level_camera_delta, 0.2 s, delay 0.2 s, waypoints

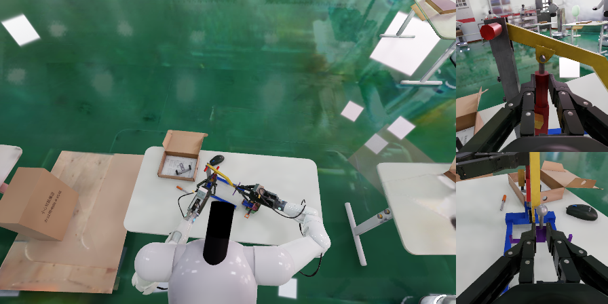R 77 1335 576, -83 27 48, 50 -2 87, 14. L -61 1280 626, 44 -2 90, 89 12 -44, 18. Camera 1495, 1 85 52, 100 -1 0

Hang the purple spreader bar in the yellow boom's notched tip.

R502504496501497501486 L502500498500500499490
